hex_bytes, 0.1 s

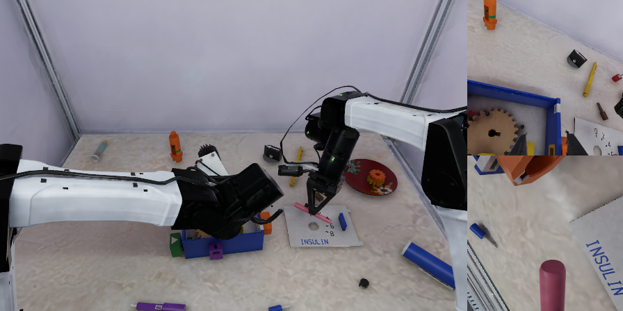R 183 545 459, -31 85 -43, 47 53 71, 11. L -9 474 457, 4 49 87, 90 -39 18, 29. Camera 665, 0 64 77, 100 0 0

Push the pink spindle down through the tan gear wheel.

85A7D27EE8758348BDF517F98007FF800800800AD8
